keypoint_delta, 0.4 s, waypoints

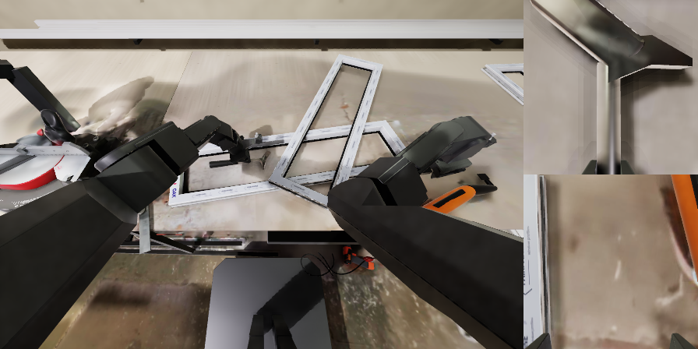R 522 464 290, 33 94 6, 16 0 -99, 59. L -59 598 414, 40 91 6, 17 -1 -99, 11. Base. Camera 626, 0 87 50, 100 0 0

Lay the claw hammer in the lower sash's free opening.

R500500500499500505500500496 L502504501497500512500500490 B500500500
